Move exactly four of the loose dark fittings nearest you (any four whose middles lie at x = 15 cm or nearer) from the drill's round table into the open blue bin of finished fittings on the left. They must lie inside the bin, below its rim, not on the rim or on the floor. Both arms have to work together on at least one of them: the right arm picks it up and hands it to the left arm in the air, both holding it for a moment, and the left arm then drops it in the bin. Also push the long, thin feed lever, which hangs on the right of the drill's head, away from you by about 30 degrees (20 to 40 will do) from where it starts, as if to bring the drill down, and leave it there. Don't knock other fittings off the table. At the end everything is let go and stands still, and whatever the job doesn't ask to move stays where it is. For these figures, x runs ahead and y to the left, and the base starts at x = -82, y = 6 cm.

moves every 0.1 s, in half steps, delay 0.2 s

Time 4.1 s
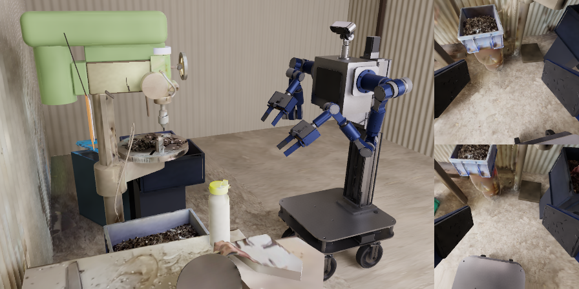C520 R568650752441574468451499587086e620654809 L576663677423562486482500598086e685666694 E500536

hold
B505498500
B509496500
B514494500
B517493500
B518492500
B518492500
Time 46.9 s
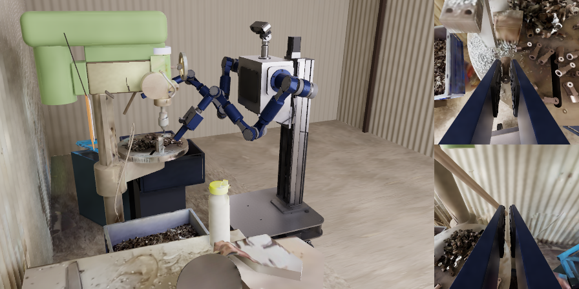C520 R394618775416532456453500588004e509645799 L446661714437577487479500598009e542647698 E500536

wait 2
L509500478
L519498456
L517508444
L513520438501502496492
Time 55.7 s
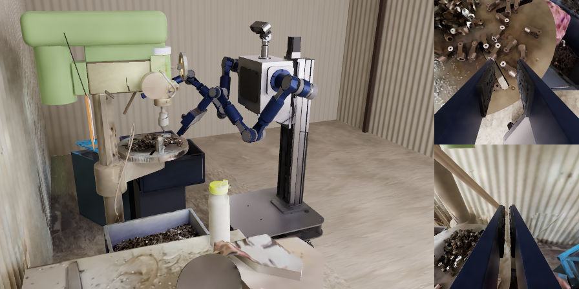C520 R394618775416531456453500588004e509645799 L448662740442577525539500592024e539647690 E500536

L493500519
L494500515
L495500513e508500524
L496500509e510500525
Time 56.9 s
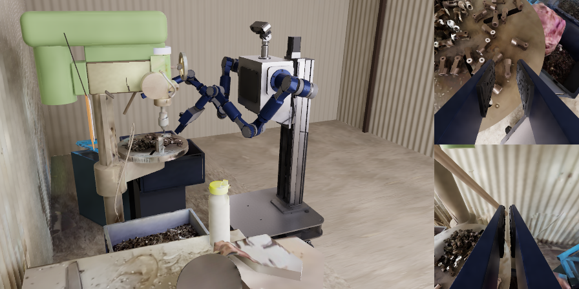C520 R394618775416531456453500588004e509645799 L445662749441577525539500592024e540645702 E500536

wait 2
L492520505501504503500
L485538511
L486538508
L492532505
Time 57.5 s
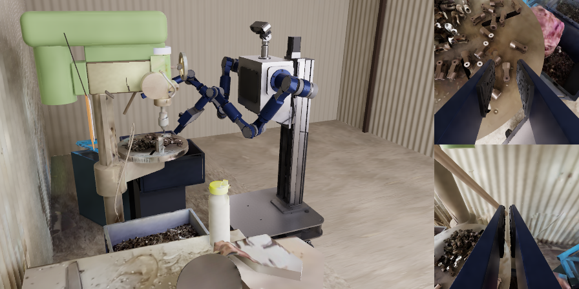C520 R394618775416531456453500588004e509645799 L444663750440576526540500592024e541645702 E500536

L497522503
L500516500e512506513
L500512500e513504518
L502510501
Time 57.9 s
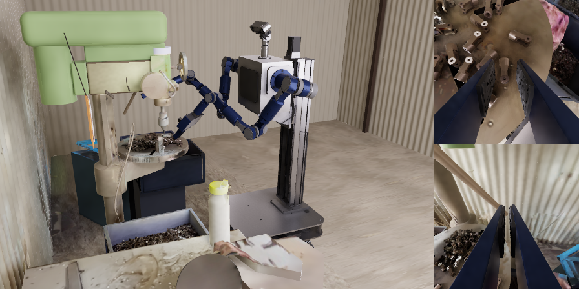C520 R394618775416531456453500588004e509645799 L442671751441576526541500591024e543647702 E500536

L500502500500500500476
L500500500500500500476
L500500500500500500491
L500500500500500500491
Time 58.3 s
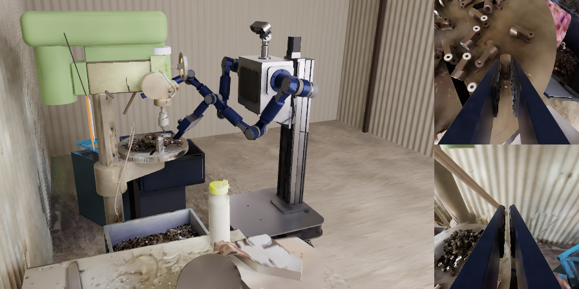C520 R394618775416531456453500588004e509645799 L442672751441576526541500591010e544648703 E500536

L500500500500500500491
L500488500
L500478500
L500456500
L500436500
L497460501
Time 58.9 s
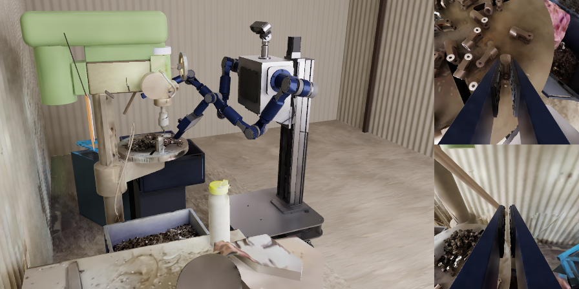C520 R394618775416531456453500588004e509645799 L443671751442577526541500591009e544647704 E500536

L497490501
hold
hold
hold
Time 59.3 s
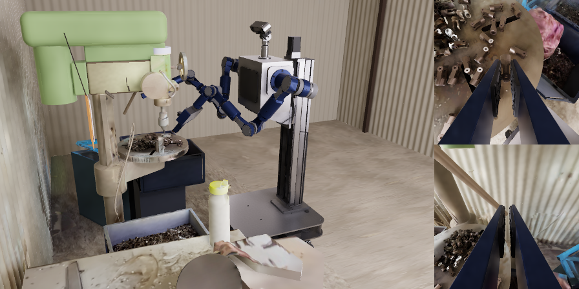C520 R394618775416531456453500588004e509645799 L442661751440576526540500592009e541644705 E500536

L507498477
L511496455
L514498441498498499491
L514500435499496497491
L514500435501494498491
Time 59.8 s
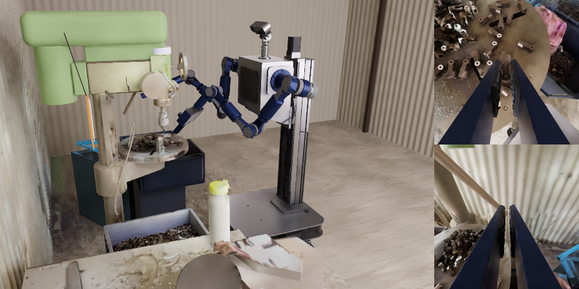C520 R394618775416531456453500588004e509645800 L443661744441576526540500592009e542646703 E500536

L514500435501492498491
L515502433499492497491
L514502435499494497491
L514506435499492497491
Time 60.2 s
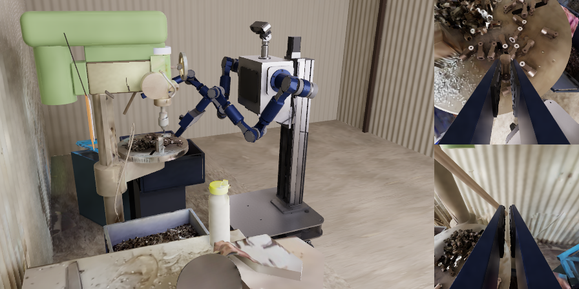C520 R394618775416531456453500588004e509645800 L447661730441577523536500593009e543649697 E500536

L515506433499490497491
L516506435500492496491
L514510435500492496491
L512512434499490497491
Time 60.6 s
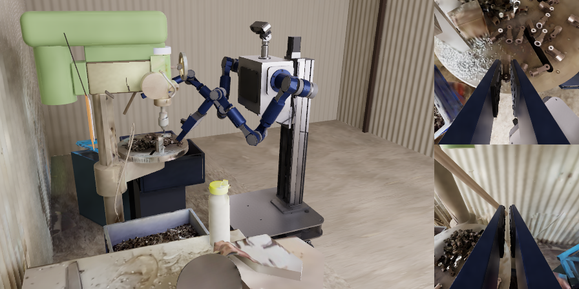C520 R394618775416531456453500588004e509645800 L450662715441579519530500595009e545651692 E500536

L514512435499490497491
L514514435501490498491
L514518435501490496491
L513520437500492496491
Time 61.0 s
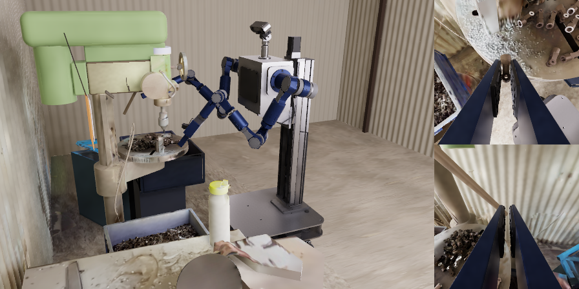C520 R394618775416531456453500588004e509645800 L453665701442580514523499597009e547653687 E500536

L511522438499490497491
L511524438499490497491
L512526440500490496491
L510530440500490496491
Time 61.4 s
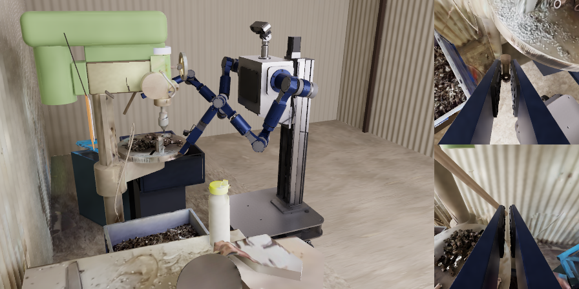C520 R394618775416531456453500588004e509645800 L456670687443582510516499599009e551656682 E500536

L509534442499490497491
L509534442499490497491
L508538445500490496491e520508471
L507542447500490496491
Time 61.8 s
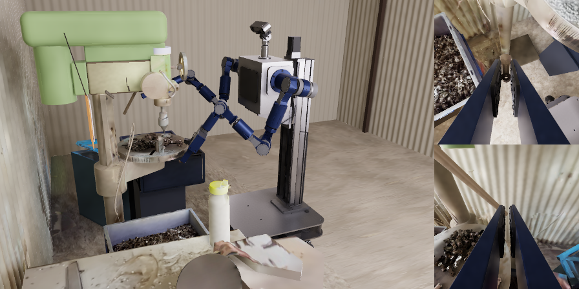C520 R394618775416531456453500588004e509645800 L458676674445583505508499600009e554658677 E500536

L507542447499492497491
L506546451499492497491
L503550452499490497491
L503548454499492497491
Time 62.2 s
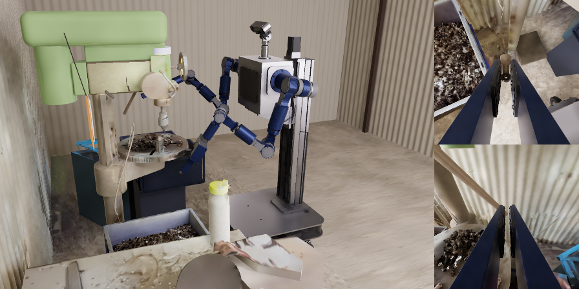C520 R394618775416531456453500588004e509645800 L459685663447585501501500600009e559659672 E500536

L502550456501492496491
L501554458501492496491
L500554460499492497491
L499554463499494497491
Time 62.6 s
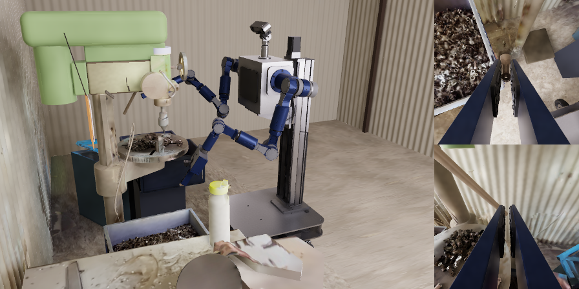C520 R394618775416531456453500588004e509645800 L460696653449586498495500600009e562661669 E500536

L496556464501494498491
L496556464500494500491
L494556466
L494558466
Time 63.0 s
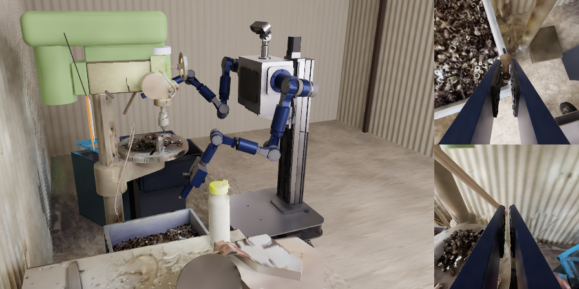C520 R394618775416531456453500588004e509645800 L459708645450586495490500599009e564661667 E500536

L493556467
L492554469
L490548470
L490540475
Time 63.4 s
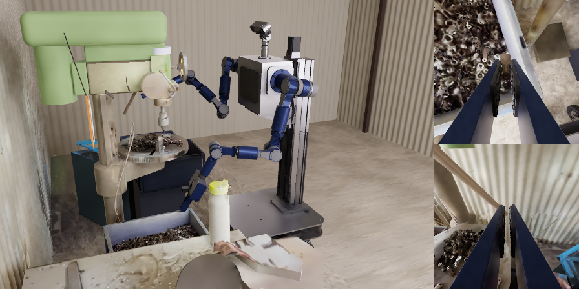C520 R394618775416531456453500588004e509645800 L459720638451587495489500599009e565661664 E500536

L493532480
L496518488
L497514490
L495516490
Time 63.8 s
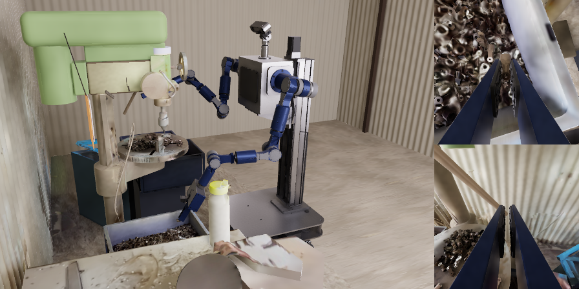C520 R394618775416531456453500588004e509645800 L457730633451587495489500599009e563659661 E500536

L495514492
L497512492
L498510493
L498508495
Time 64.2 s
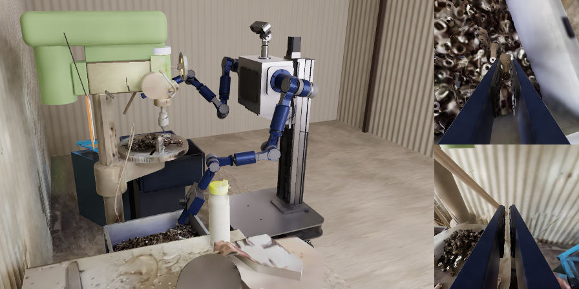C520 R394618775416531456453500588004e509645800 L456733631451587495489500599009e562658660 E500536

L498506495
L498506495
L498508495
L497504497
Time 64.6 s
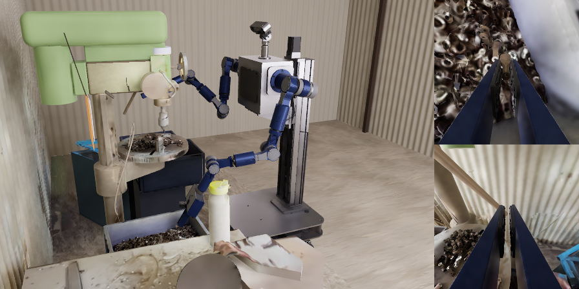C520 R394618775416531456453500588004e509645800 L456735630451587495489500599009e561658659 E500536

hold
hold
hold
hold
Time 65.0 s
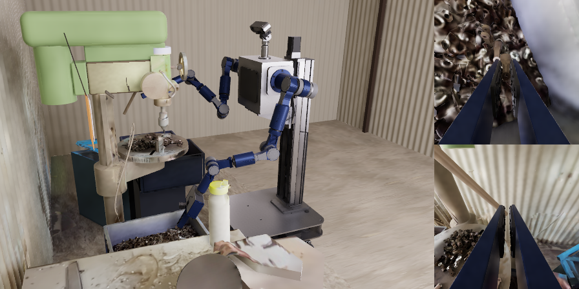C520 R394618775416531456453500588004e509645800 L456736629451587495489500599009e560657659 E500536

L500498500500500500515
L500494500500500500515
L500466506500500500505
L500442511
L501422532
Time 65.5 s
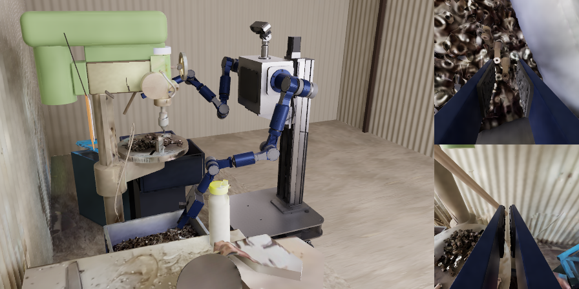C520 R394618775416531456453500588004e509645800 L455734630451587495490500599024e561657659 E500536

L500408549500502500500
L498408561500512504493
L500412568502520507493
L501418575503524510500
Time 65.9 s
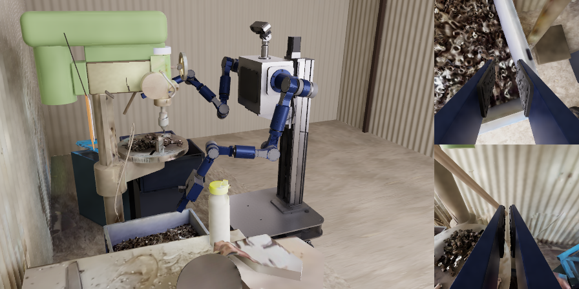C520 R394618775416531456453500588004e509645800 L455716637449586495492500600022e562659662 E500536

L499422581505526510500
L498424583505526510500
L498426583502528511500
L500430585502530511500e497498490
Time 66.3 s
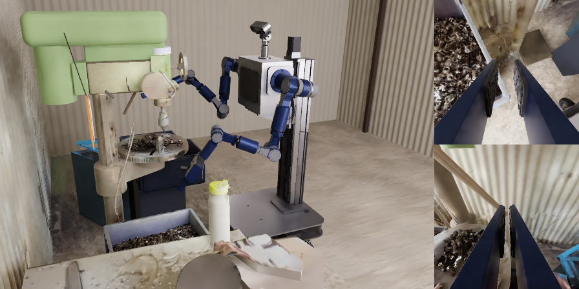C520 R394618775416531456453500588004e509645800 L455700651444583505507499600018e563660663 E500536

L500432590504530512500e493496491
L500434590504530512500
L499436594504530512500
L500442590503528510500
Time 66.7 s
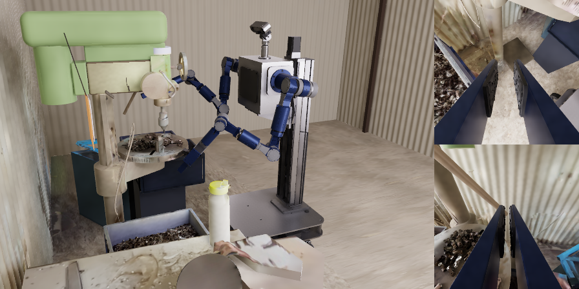C520 R394618775416531456453500588004e509645800 L455685671440577521530497595018e563660663 E500536

L501446588503524510500
L499456577503520510500
L499466564502516507500
L501470558502514505500
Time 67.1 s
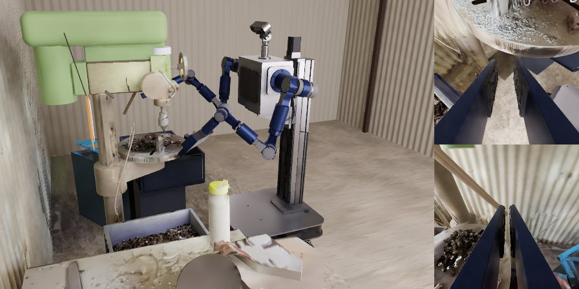C520 R394618775416531456453500588004e509645800 L454671692440571536551499586018e558658665 E500536

L500474562502512505500
L499480559501508503500
L500482551501506503500
L500486539
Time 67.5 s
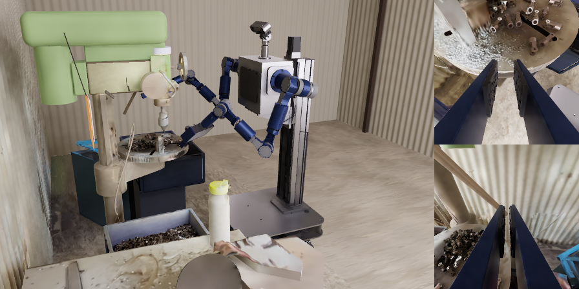C520 R394618775416531456453500588004e509645800 L454666705442568544559499580018e555657668 E500536

L499494530
L500498528
L500500523
L499502519
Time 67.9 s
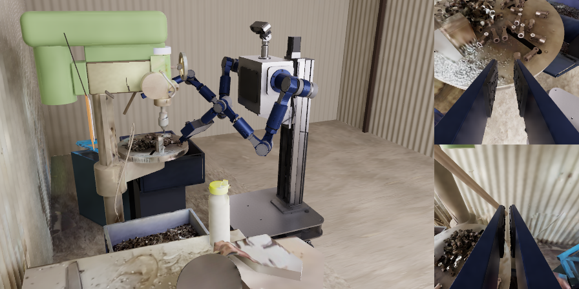C520 R394618775416531456453500588004e509645800 L454662715441567545562501579017e553657672 E500536

L501500515
L500500511
L501500509
L501500509
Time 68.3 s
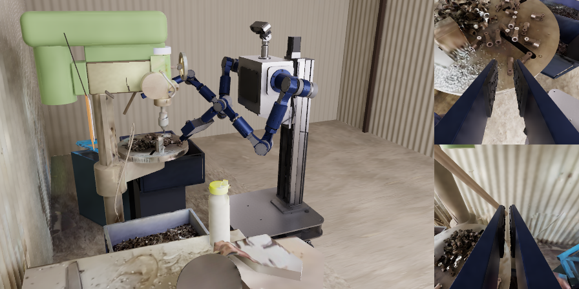C520 R394618775416531456453500588004e509645800 L454662719441567545562501579017e553657675 E500536

L500500504
L500502504
L500504506
L500504506
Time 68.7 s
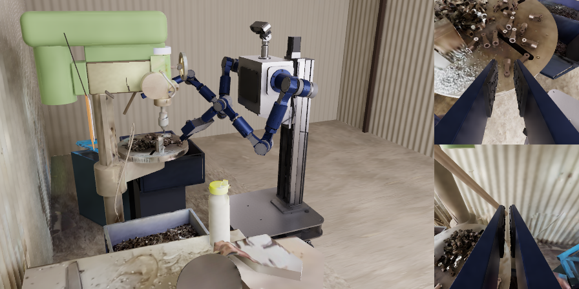C520 R394618775416531456453500588004e509645800 L454662720441567545562501579017e553657675 E500536

hold
hold
hold
hold
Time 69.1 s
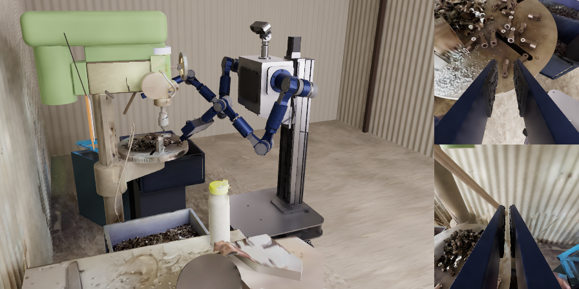C520 R394618775416531456453500588004e509645800 L454663721441567545562501579017e553657676 E500536

L490512505500504500500
L481522512500506500500
L482526513
L488528508
L495524502
L500516500
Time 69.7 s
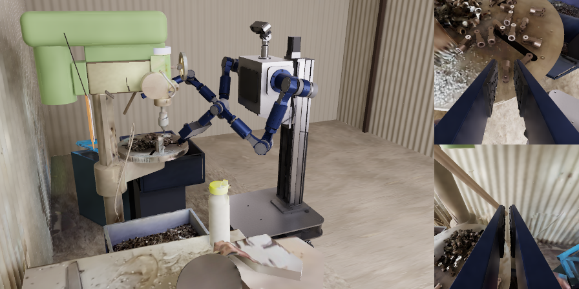C520 R394618775416531456453500588004e509645799 L451668723443567547563501577017e553657676 E500536

L500510500
L500508500
L500502500500500500483
L500500500500500500483
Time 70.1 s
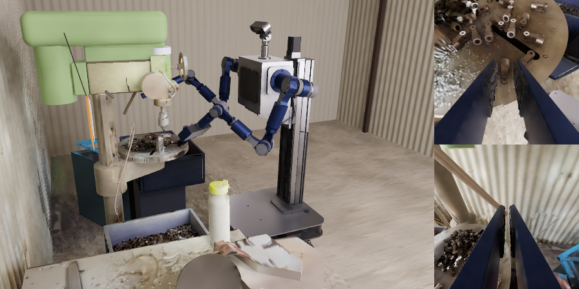C520 R394618775416531456453500588004e509645799 L450671724443567547564500577017e554658677 E500536

L500500500500500500492
L500500500500500500492
L502500501500500500492
L500488500
L500478500
L502456501
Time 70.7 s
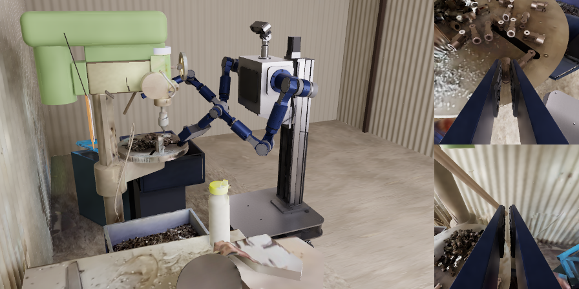C520 R394618775416531456453500588004e509645799 L451671724443567547564500577009e554658677 E500536

L499436502
L497460501
L500490500
hold
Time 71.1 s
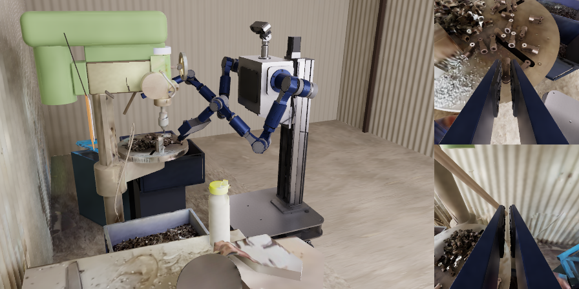C520 R394618775416531456453500588004e509645799 L450662723442567546563501578009e550655677 E500536

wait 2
L500498477
L501496453
L502506439499494497492
L501512434498490495492
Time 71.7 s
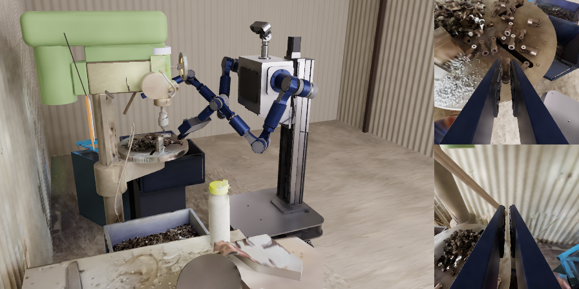C520 R394618775416531456453500588004e509645800 L451661721443567547563499577009e549655675 E500536

L501514434498490495492
L503520437500488496492
L502528439498484495492
L502530439498484495492
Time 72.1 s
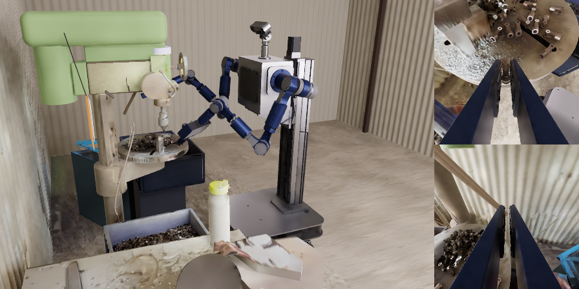C520 R394618775416531456453500588004e509645800 L451664706442569542558499582009e551655670 E500536

L503532441498486493492
L503538441498484493492
L502536443498484495492
L502538445498484493492
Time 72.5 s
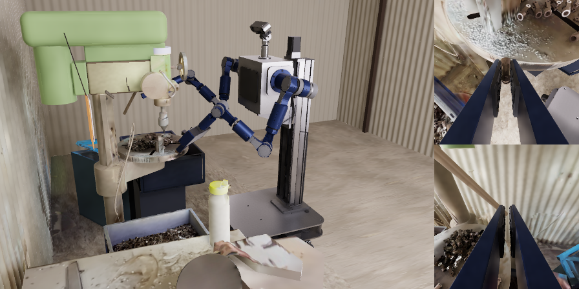C520 R394618775416531456453500588004e509645800 L451669695441572536550498587009e554656667 E500536

L502542445498482493492
L501542447498482493492
L503542448498482493492
L503544448497482492492
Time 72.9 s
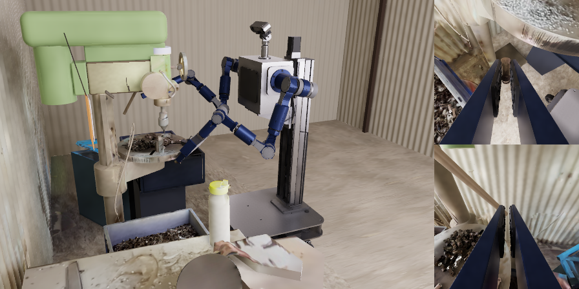C520 R394618775416531456453500588004e509645800 L451679681440576526536497593009e558658665 E500536

L502544449497482492492
L500544449498482495492
L502546449498482493492
L504546450498484493492
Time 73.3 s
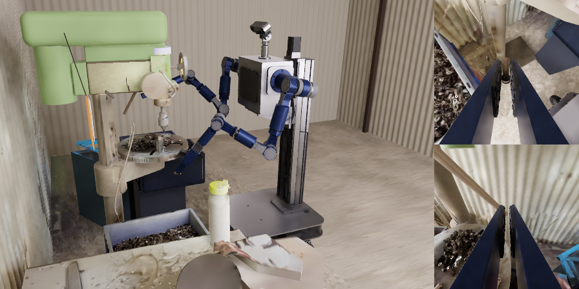C520 R394618775416531456453500588004e509645800 L452687671441579517524497597009e560659665 E500536

L502544449498484495492
L502546449498482493492
L501546451498484493492
L501546453498486495492
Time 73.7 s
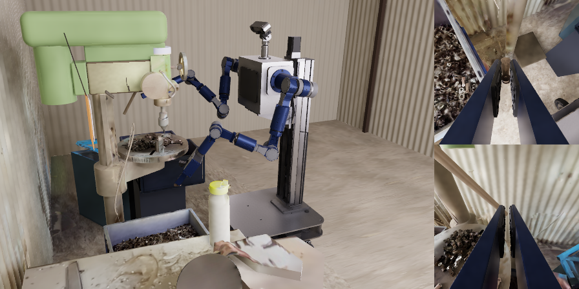C520 R394618775416531456453500588004e509645800 L452698659444583507509497600009e562660665 E500536

L503548452498486495492
L503548452498486493492
L501546453498488495492
L499546452499490497492
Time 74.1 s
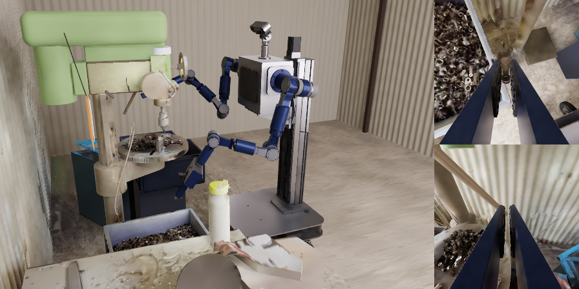C520 R394618775416531456453500588004e509645800 L453708650447585501499498600009e562660664 E500536

L501546453499490497492
L501546453499494497492
L501548453
L503544454
